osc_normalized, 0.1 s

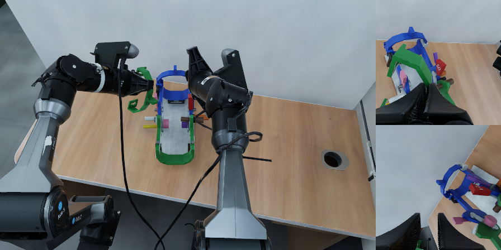R 314 -37 295, 73 40 -56, -42 -38 -82, 21. L 288 83 269, 59 -46 -66, -25 -88 39, 6. Camera -178 -117 807, 56 11 -82, 20 -98 1

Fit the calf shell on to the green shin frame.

[0.000, 0.000, 0.000, 0.000, 0.000, 0.000, 0.53, 0.044, -0.039, 0.011, -0.077, 0.013, 0.078, 1.00]
